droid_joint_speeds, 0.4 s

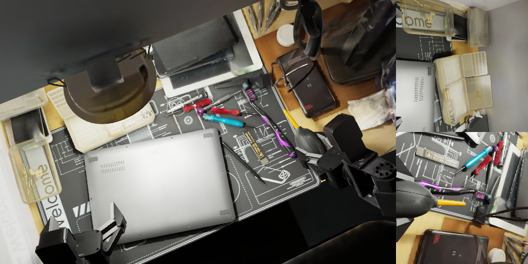R joints 54 -58 4 -139 -49 25 -30, 207 -242 62, 58 16 -80, 29 -96 2, 43. L joints 55 16 3 -142 11 27 2, 262 225 109, 81 -13 -57, -16 -99 0, 107. Camera 170 29 841, 19 -8 -98, -38 -93 0

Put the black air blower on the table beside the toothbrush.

[0.20, -0.09, -0.15, 0.15, 0.02, -0.17, 0.24, 0.70, 0.00, 0.00, 0.00, 0.00, 0.00, 0.00, 0.00, 0.00]
